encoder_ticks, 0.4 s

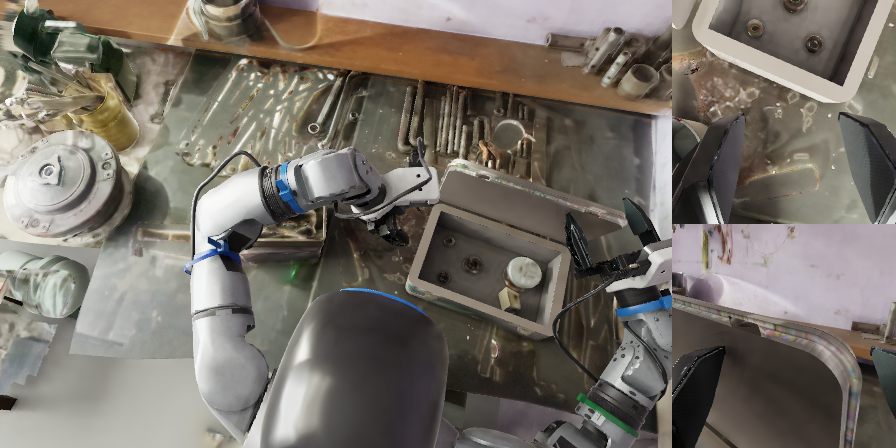R joints -22 -39 -25 9 40 14 50, 363 -251 202, 84 52 16, 53 -85 4, 82. L joints -95 46 -53 -1 -65 81 -33, 295 3 143, 14 -52 -84, -95 -31 3, 50. Camera -10 17 740, 42 12 -90, 29 -96 0
1801,1602,1764,2149,2507,2204,2622,82,972,2572,1440,2034,1314,2972,1671,50

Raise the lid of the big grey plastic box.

1740,1619,1788,2245,2486,2144,2655,82,904,2557,1341,2080,1325,2928,1629,50
